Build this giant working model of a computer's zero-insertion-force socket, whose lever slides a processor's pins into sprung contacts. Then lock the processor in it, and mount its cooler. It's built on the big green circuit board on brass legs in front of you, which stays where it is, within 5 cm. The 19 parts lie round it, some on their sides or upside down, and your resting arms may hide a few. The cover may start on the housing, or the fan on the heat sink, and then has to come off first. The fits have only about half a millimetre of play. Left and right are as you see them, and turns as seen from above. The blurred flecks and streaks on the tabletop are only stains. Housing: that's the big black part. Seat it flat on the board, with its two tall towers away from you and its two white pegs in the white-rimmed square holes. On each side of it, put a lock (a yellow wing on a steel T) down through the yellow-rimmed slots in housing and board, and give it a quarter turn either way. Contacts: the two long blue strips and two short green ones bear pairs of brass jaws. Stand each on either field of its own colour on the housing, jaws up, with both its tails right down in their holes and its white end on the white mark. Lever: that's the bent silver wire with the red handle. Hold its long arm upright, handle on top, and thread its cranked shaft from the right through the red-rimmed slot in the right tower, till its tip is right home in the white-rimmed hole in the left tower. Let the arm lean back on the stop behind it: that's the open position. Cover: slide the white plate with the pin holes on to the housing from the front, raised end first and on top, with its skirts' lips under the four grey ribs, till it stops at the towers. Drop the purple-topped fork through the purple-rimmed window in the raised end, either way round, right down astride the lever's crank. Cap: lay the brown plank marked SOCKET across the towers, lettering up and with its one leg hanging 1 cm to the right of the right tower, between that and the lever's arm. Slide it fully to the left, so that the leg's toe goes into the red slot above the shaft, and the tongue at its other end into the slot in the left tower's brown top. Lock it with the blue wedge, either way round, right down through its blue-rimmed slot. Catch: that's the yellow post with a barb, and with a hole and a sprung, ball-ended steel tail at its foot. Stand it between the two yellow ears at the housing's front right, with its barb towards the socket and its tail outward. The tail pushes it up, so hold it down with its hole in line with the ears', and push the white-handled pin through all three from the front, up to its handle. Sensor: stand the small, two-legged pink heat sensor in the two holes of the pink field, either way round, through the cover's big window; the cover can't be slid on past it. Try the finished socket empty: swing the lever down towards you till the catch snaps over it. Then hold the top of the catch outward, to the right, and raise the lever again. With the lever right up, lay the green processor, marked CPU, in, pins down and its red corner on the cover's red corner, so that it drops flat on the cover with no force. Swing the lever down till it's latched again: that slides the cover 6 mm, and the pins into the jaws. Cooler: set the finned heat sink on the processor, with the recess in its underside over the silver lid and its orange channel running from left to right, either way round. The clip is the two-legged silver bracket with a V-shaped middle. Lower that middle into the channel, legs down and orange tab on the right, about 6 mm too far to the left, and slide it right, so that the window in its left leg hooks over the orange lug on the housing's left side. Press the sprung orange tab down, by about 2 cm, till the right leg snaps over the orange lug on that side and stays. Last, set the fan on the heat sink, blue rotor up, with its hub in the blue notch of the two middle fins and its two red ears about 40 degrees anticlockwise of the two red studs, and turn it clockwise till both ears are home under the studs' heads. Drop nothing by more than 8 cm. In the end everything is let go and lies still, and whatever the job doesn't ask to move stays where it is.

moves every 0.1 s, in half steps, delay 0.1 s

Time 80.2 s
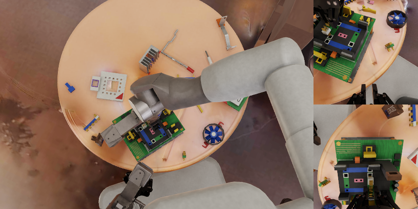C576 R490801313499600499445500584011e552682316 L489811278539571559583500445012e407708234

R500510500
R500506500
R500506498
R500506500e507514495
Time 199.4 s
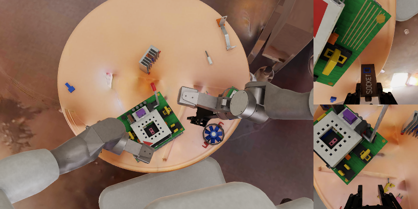C576 R521805321451587511522500597032e607688303 L451812303476597510465501406032e414698258

L502488500
L500482500
L498478500
L498470500
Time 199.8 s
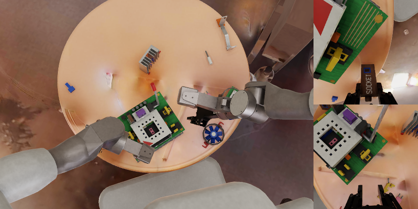C576 R521805321451587511522500597032e607688303 L452810302477597509464500407032e413696258

L498464502
L503446505501496494490
L507430506503492486490
L514398511505488479490
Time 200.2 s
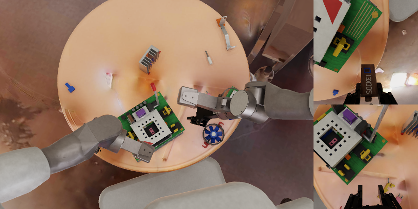C576 R521805321451587511522500597032e607688303 L452801302480598509466501406032e409691257

L518376512504486472490
L524366520508484465490
L526366520509484461490
L532400521509478451490
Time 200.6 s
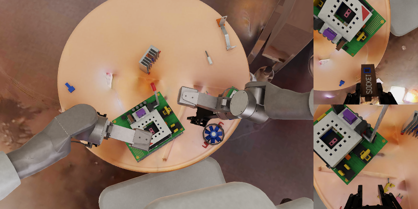C576 R521805321451587511522500597032e607688303 L457778303501600509477509403032e398683248

L539430527509472442490
L536470520507470440490
L536490520507470438490
L533504516506470438490
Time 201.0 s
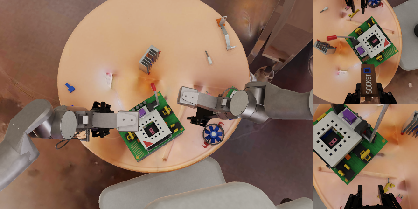C576 R521805321451587511522500597032e607688303 L467764309539590519502520402032e392683234

L533506518505470440490
L534516514503470439490
L536522514503470439490
L534558514503470441490
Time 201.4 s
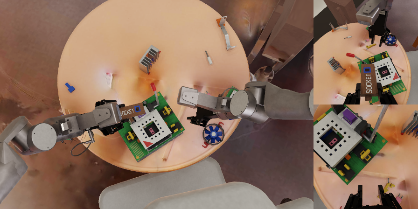C576 R521805321451587511522500597032e607688303 L475764313570563535531517407032e393691224

L540586513503472439490
L532600505499476451490e576602500
L524594503498480463490e581592504
L514564511500488480490
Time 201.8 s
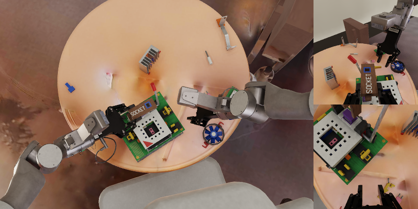C576 R521805321451587511522500597032e607688303 L483778316581531550551504414032e403707224

L508544512499496496490
L503520513
L502512511
L501504506
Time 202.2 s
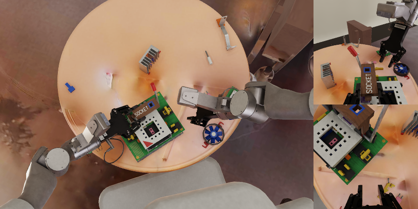C576 R521805321451587511522500597032e607688303 L485786318581527553555500416032e411714226

hold
hold
hold
L500502502
L500506502502498500490
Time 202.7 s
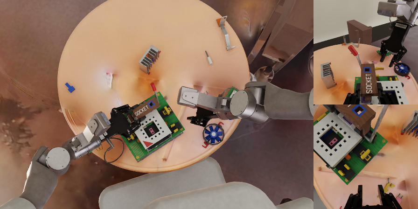C576 R521805321451587511522500597032e607688303 L485786319581527553555500416032e411714226

L500510502
L500514498
L500514498
L502514498
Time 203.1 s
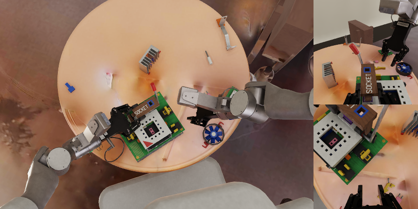C576 R521805321451587511522500597032e607688303 L484788319580526554555501417032e413715227

L502516498
L502514498
L501516496
L501516496
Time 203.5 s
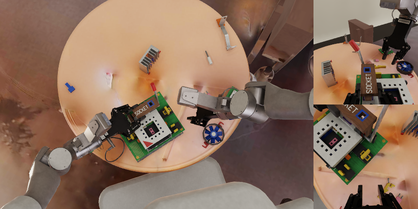C576 R521805321451587511522500597032e607688303 L484790320580526554556501417032e414716228

L501516496
L502516498
L500520498
L500500500500500500490
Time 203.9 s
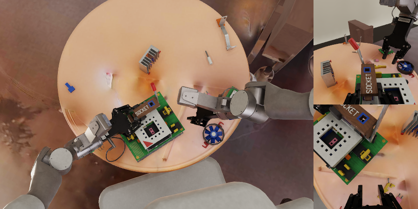C576 R521805321451587511522500597032e607688303 L485791320580525554555502417032e416717229

L500500500
hold
hold
hold
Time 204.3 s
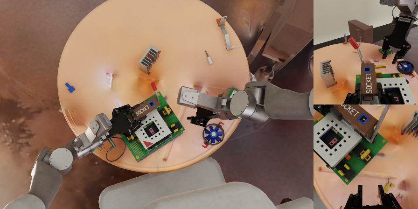C576 R521805321451587511522500597032e607688303 L485792320580525554555502417032e416717229

hold
L500500500
L500496500
L499496496498500502490
L496496491495500503490
L497500493
L499502496
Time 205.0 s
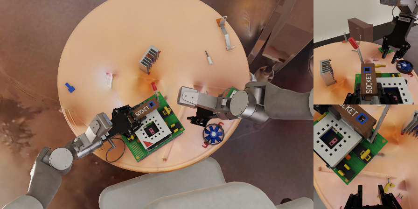C576 R521805321451587511522500597032e607688303 L485791319580527554555501417032e415717228

L500506498
L500506498
L502506498
L500506498
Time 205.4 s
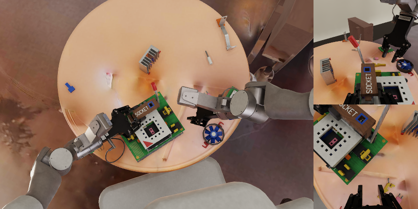C576 R521805321451587511522500597032e607688303 L484792319580527554556501417032e415717229

L502510498
L500514498
L502512498
L500508498
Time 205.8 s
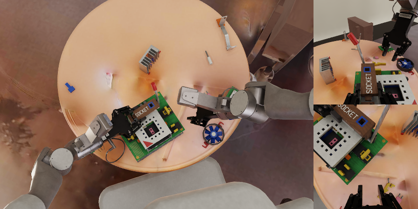C576 R521805321451587511522500597032e607688303 L485794320580527554555501417032e417718229

L502504498
hold
hold
hold
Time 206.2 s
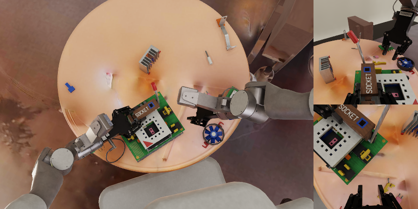C576 R521805321451587511522500597032e607688303 L485795319580527553555501417032e417718230

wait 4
L498500500
hold
L496500499
L496500499
L494500499
L493502496
L491502496
L491502496
L491500496
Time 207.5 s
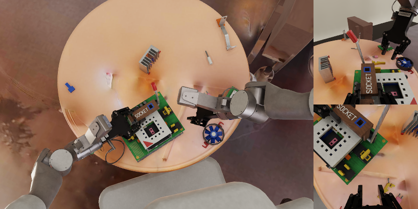C576 R521805321451587511522500597032e607688303 L484795319580527553555501417032e417718229

L489500495
L489502495
L489502495
L493502496
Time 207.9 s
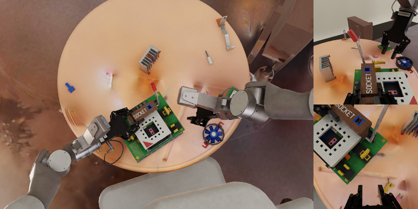C576 R521805321451587511522500597032e607688303 L483795318580527553555500417032e417718229

L493502496
L495502497
L495502497
L494502499
L494500499
L496500499
L496502499
hold
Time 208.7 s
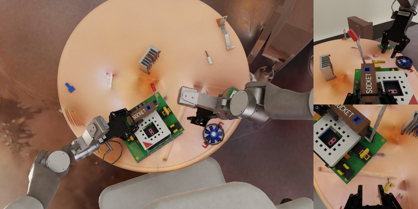C576 R521805321451587511522500597032e607688303 L482795318580527553555501417032e416718229

hold
L498500500
L498500498
L495502497
L495502497
L495500497
L495502497
L497502497
hold
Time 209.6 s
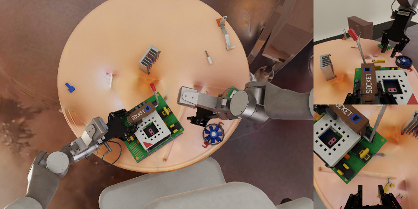C576 R521805321451587511522500597032e607688303 L482795317580527553555501417032e416717228

hold
hold
L497500497500498500514
L497500497500498500506
hold
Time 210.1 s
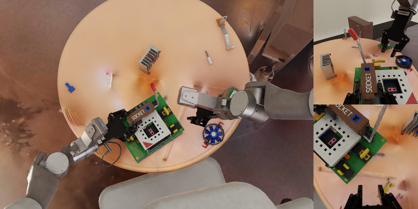C576 R521805321451587511522500597032e607688303 L481795317580527554556500417037e416717228

L503498503
L502498502
L502498502
L502498502
hold
hold
L502498502
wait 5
L496498499
L491496494
L484494490
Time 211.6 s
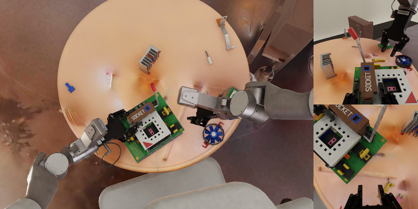C576 R521805321451587511522500597031e607688303 L481795317580527554556501417038e415717227

L480494487
L477494483
L474494478
L468494477
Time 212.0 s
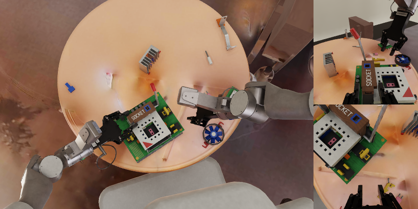C576 R521805321451587511522500597031e607688303 L477793315580527554556501417038e412715225

L468492477
L461496500491486504500
L454500521482472506500
L440498538474458509500
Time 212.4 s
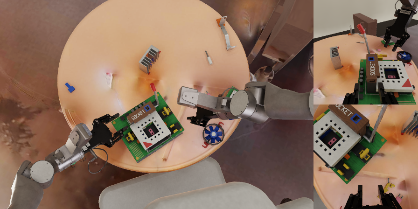C576 R521805321451587511522500597031e607688303 L470792314575531559562498422038e408712221

L428500548467450509500
L425496551465448509500
L427494552467446511500
L427492553467446511500e502502498
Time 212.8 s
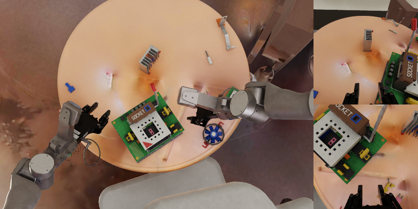C576 R521805321451587511522500597031e607688303 L454794324546552572587488452038e403708217

L428492556467448509500e513514513
L430500558469446510500
L431508561469446510500
L436542558472450508500
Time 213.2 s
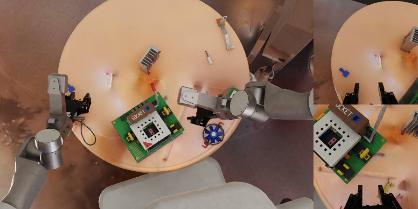C576 R521805321451587511522500597031e607688303 L437795334512573568599489494038e407711222

L435574553474454509500
L449594538476464507500
L460592532480472506500
L469572520487480505500
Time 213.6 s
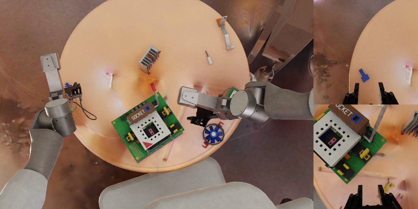C576 R521805321451587511522500597031e607688303 L426810344489584554597496525038e420717237

L477550511491486504500
L487524505496492501500
L496508501
hold
